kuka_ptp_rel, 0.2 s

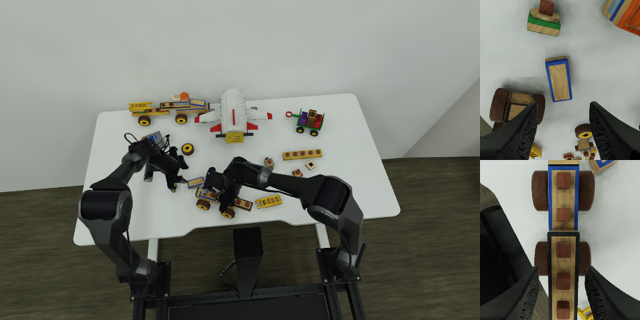R joints 55 112 -82 2 57 -13, 226 42 109, 7 15 -99, 92 -39 0, 43. L joints -6 101 -63 -26 52 -77, 331 194 97, 7 -38 -92, 99 -4 9, 48. Camera -145 19 1007, 50 -3 -87, -7 -100 -1

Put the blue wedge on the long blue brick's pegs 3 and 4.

R: PTP_REL {A1 0.06, A2 0.03, A3 0.07, A4 -0.01, A5 -0.09, A6 0.08}
R: GRIP(44.0)
L: PTP_REL {A1 0.48, A2 2.15, A3 0.70, A4 -3.82, A5 -0.96, A6 1.85}
L: GRIP(49.3)
